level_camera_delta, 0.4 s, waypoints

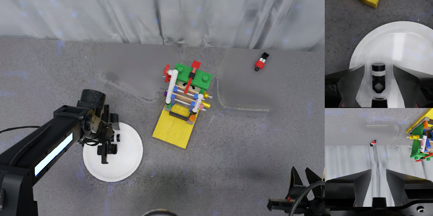R 280 494 19, 7 59 80, -100 1 8, 27. L -142 741 140, 26 97 1, 2 0 -100, 50. Camera 768, 0 95 31, 100 0 0

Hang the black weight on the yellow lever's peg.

R500500500500500500501 L502510501500500500501
